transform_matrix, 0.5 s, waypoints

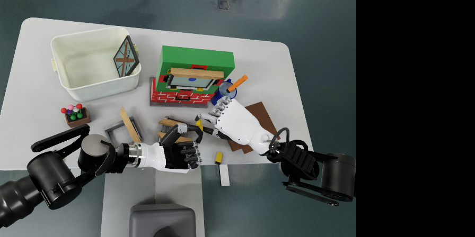R 354 10 243, -7 74 -66, 36 64 68, 32, tips -65 120 176, -73 173 192, -67 123 143, -86 121 132, -107 126 124. L 336 15 249, 70 -66 28, -33 -64 -69, 16, tips 31 117 190, 33 171 200, 40 128 150, 61 130 141, 82 136 135. Camera 195 170 748, 31 -19 -93, 0 -98 20
right matrix: -0.930 0.361 -0.069 0.354 0.193 0.640 0.744 0.010 0.313 0.679 -0.665 0.243; gripper: 0.032; thumb: -0.065 0.120 0.176; index: -0.073 0.173 0.192; middle: -0.067 0.123 0.143; ring: -0.086 0.121 0.132; little: -0.107 0.126 0.124
left matrix: -0.636 -0.333 0.696 0.336 -0.389 -0.641 -0.662 0.015 0.667 -0.691 0.278 0.249; gripper: 0.016; thumb: 0.031 0.117 0.190; index: 0.033 0.171 0.200; middle: 0.040 0.128 0.150; ring: 0.061 0.130 0.141; little: 0.082 0.136 0.135

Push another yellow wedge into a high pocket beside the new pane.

right matrix: -0.930 0.361 -0.068 0.356 0.194 0.640 0.744 -0.014 0.312 0.678 -0.665 0.264; gripper: 0.038; thumb: -0.065 0.120 0.175; index: -0.073 0.172 0.192
left matrix: -0.685 -0.237 0.689 0.361 -0.519 -0.505 -0.690 0.033 0.512 -0.830 0.223 0.245; gripper: 0.000
